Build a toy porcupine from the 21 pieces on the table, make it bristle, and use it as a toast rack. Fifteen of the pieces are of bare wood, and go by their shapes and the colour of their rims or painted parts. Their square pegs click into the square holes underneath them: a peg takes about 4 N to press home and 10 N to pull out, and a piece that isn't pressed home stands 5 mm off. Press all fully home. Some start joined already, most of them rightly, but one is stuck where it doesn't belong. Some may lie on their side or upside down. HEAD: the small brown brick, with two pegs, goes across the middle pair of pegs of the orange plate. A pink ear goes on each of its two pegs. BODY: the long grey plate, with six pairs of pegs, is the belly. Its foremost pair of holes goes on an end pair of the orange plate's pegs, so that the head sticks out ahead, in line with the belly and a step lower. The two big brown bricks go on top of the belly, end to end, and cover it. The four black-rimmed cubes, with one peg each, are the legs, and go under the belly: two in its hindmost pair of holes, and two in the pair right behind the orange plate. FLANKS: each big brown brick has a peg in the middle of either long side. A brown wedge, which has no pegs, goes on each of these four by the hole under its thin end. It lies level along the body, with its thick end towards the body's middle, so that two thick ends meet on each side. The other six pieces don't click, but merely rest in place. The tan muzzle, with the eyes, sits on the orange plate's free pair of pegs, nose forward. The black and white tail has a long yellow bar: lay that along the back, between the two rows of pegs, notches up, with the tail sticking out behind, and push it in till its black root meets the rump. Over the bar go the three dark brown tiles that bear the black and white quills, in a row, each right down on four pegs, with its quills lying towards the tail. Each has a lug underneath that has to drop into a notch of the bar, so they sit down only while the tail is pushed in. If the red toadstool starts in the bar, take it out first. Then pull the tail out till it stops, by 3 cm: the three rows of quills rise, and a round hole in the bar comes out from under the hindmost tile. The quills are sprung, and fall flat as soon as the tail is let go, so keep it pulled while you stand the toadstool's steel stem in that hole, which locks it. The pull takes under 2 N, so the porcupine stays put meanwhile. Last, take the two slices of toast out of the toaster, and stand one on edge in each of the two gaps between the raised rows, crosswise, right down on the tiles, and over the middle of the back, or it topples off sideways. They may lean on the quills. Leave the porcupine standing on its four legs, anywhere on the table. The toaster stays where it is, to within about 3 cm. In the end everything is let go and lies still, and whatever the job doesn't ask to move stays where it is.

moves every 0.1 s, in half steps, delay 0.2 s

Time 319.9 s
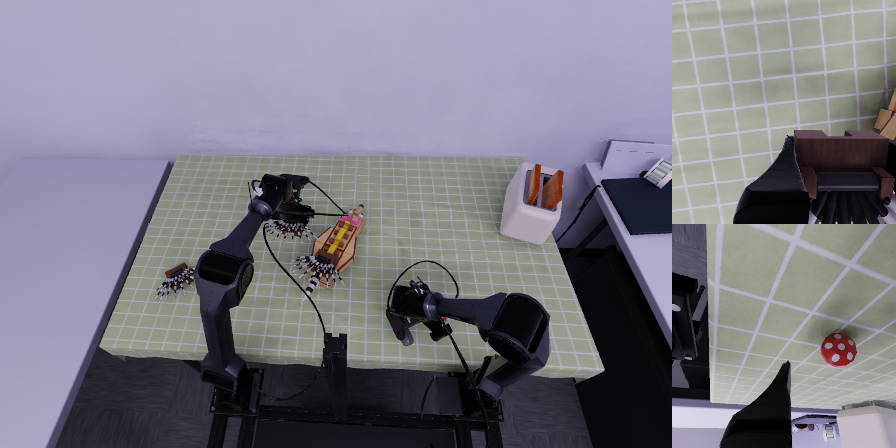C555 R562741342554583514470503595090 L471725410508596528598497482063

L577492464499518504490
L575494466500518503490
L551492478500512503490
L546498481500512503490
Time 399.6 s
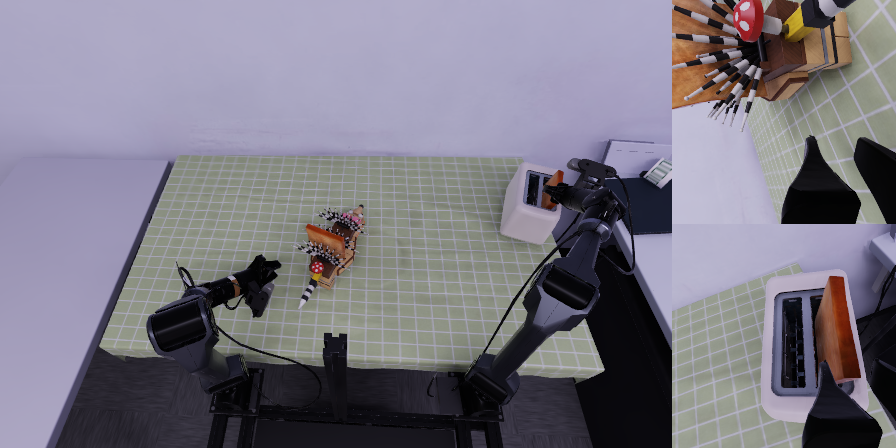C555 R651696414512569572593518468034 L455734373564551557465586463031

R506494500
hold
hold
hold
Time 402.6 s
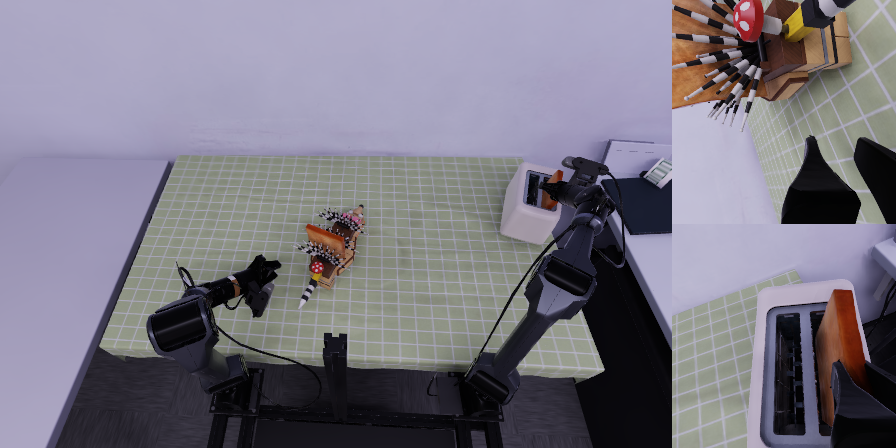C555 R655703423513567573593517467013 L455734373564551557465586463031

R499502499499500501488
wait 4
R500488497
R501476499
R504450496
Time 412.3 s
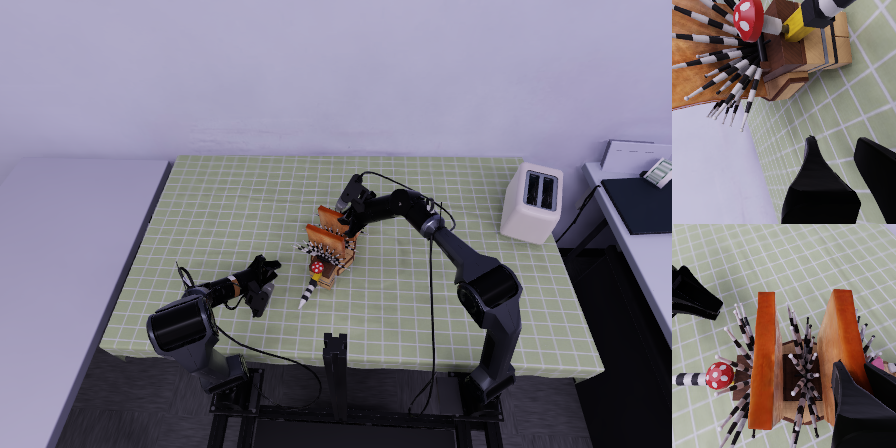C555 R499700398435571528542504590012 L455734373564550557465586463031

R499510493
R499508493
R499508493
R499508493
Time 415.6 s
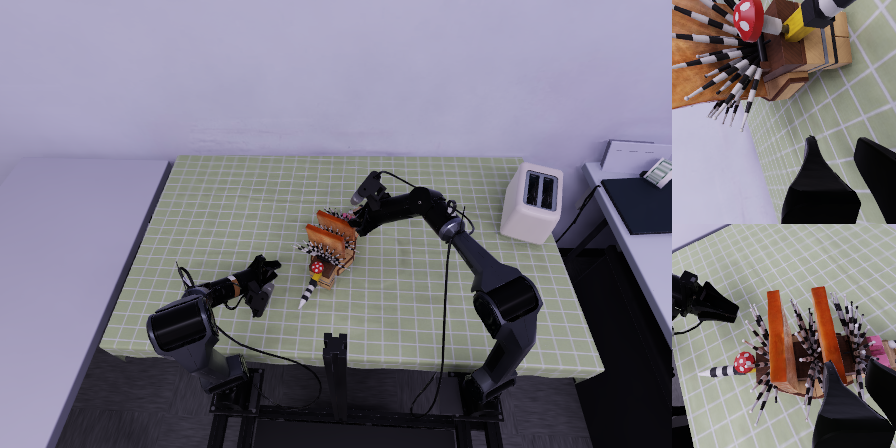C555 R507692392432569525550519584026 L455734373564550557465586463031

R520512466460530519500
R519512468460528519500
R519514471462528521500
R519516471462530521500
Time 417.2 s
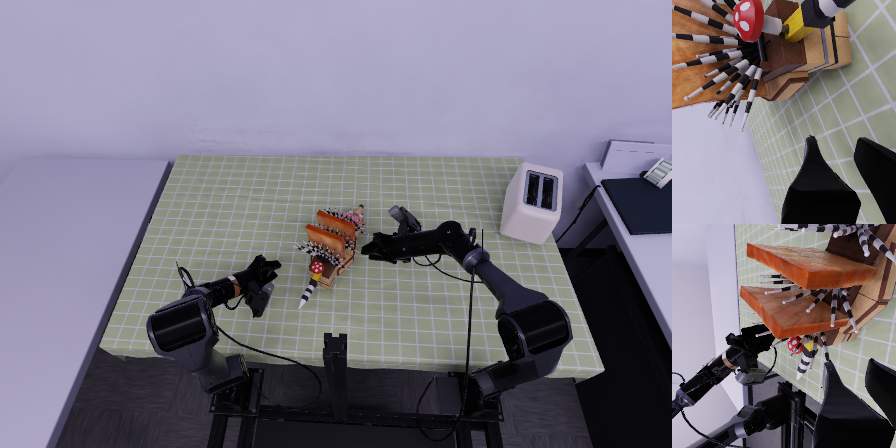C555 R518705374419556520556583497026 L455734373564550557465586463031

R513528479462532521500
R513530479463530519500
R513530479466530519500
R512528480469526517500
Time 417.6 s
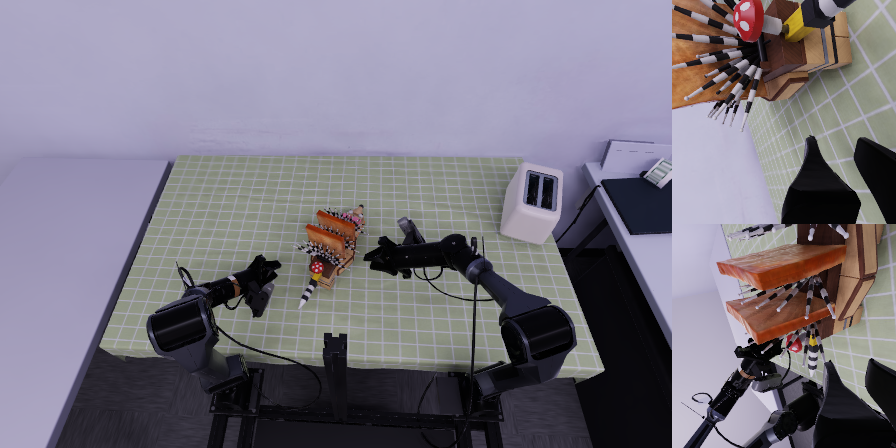C555 R520710370417551523545585471026 L455734373564550557465586463031

R512522486474522514500
R510520490480518511500
R509518492483516508500
R507518493483514508500
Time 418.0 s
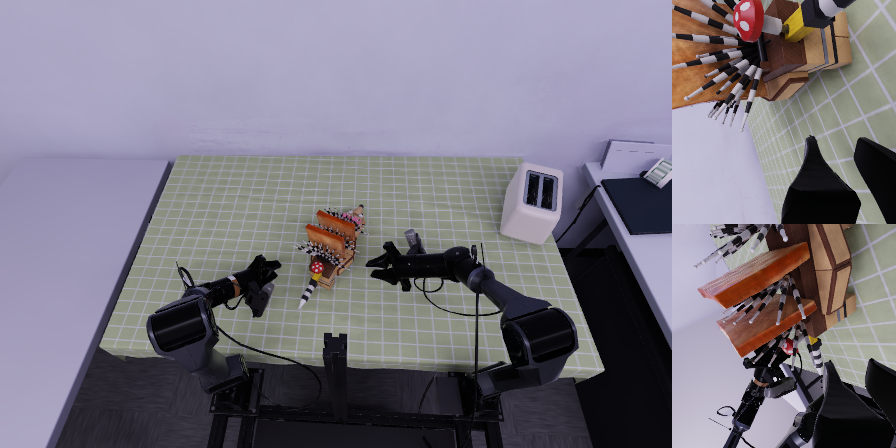C555 R521715367416548525532581452026 L455734373564550557465586463031

R507518493484514507500
R507518490484514507500
R507518493487510507500
R506512494490506504500
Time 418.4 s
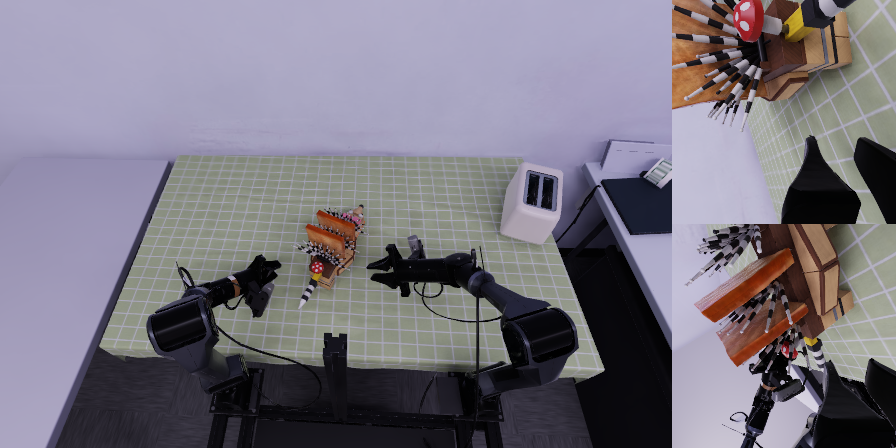C555 R522718366416547528525578443026 L455734373564550557465586463031

R504508496494504503500
R503508494
R503508494
R504508496
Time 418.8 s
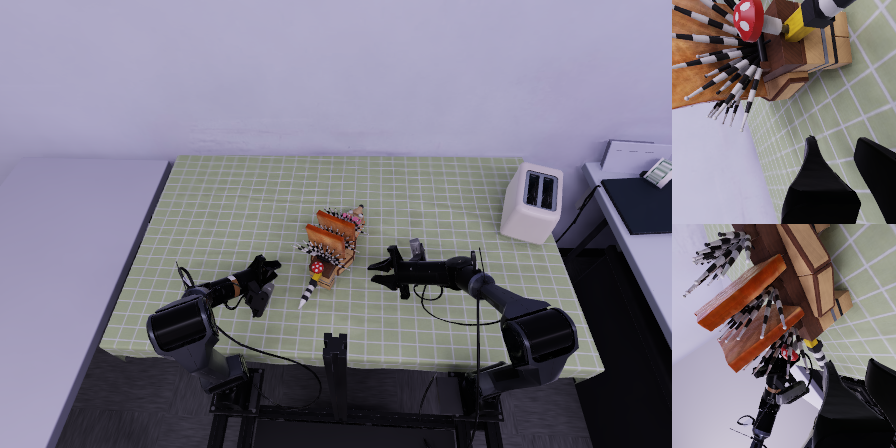C555 R522718366416546529522577440026 L455734373564550557465586463031

R503506497
R501504499
hold
hold
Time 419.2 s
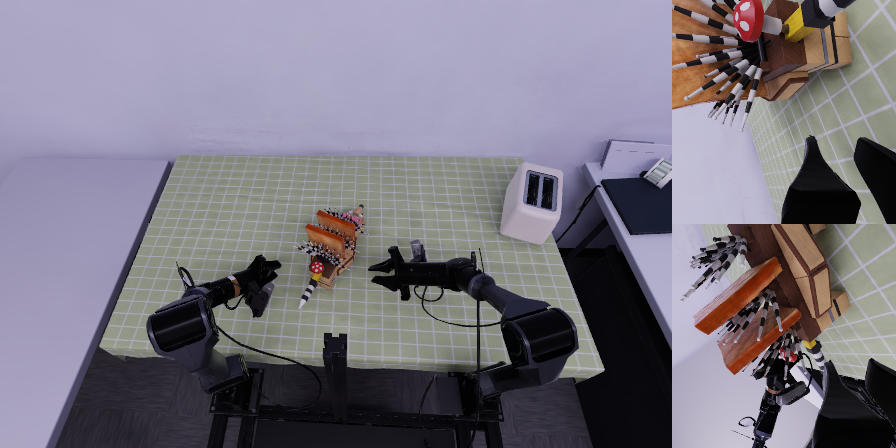C555 R523719365416546529521576439026 L455734373564550557465586463031

hold
hold
hold
hold
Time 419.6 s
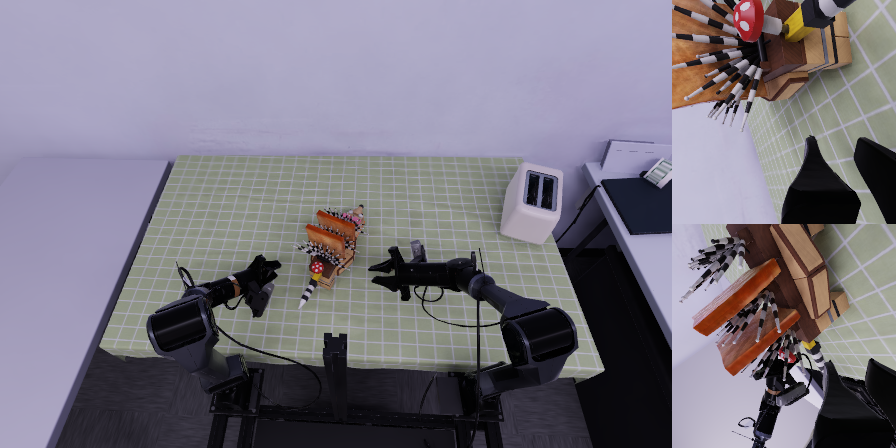C555 R523720365416546529521576439026 L455734373564550557465586463031

hold
hold
hold
hold
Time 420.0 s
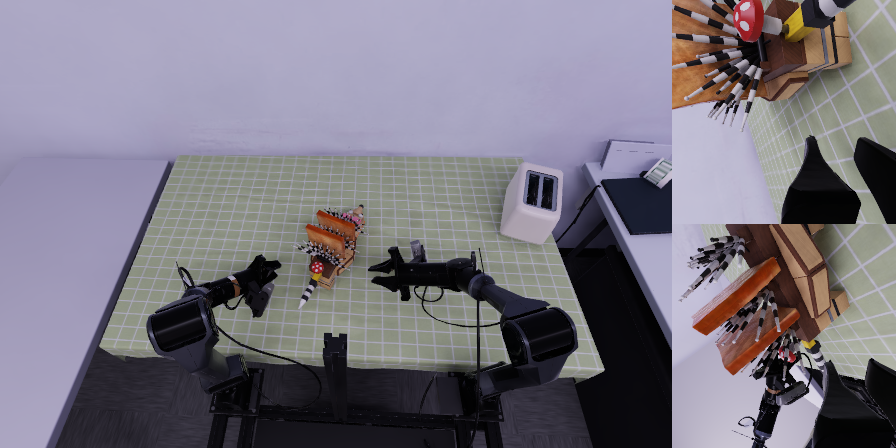C555 R523720365416546529521576439026 L455734373564550557465586463031

hold
hold
hold
hold
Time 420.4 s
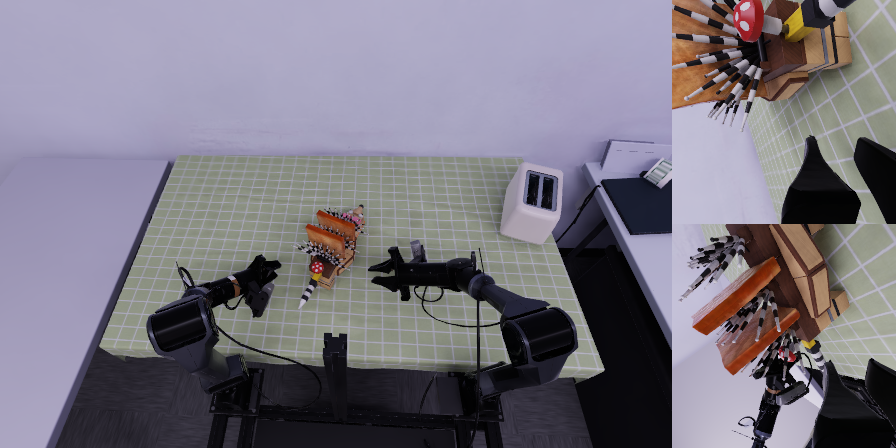C555 R523720365416546529521576439026 L455734373564550557465586463031

hold
hold
hold
hold
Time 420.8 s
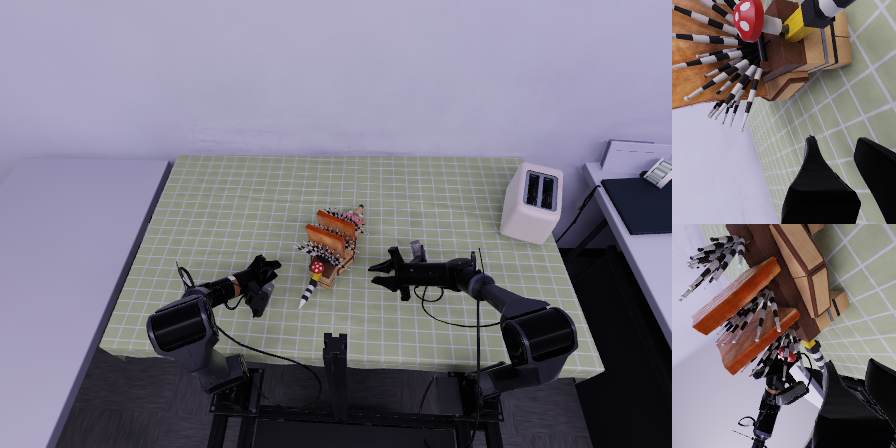C555 R523720365416546529521576439026 L455734373564550557465586463031

done
